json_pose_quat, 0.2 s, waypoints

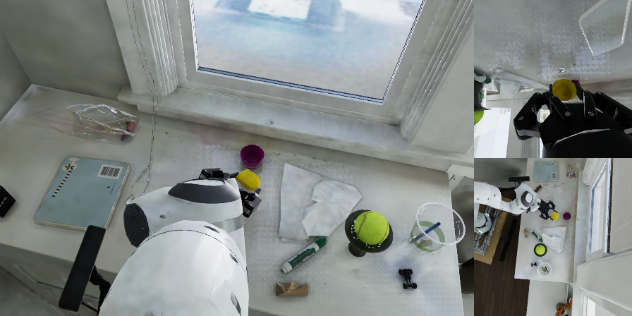R 551 184 40, 77 -19 -61, 25 97 2, 59. Camera 124 8 761, 54 25 -80, 44 -90 1
{"arm": {"position": [0.551, 0.184, 0.040], "rotation": [0.439, 0.117, 0.890, -0.049], "gripper": 0.059}}

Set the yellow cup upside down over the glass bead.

{"arm": {"position": [0.537, 0.180, 0.016], "rotation": [0.440, 0.115, 0.889, -0.056], "gripper": 0.019}}
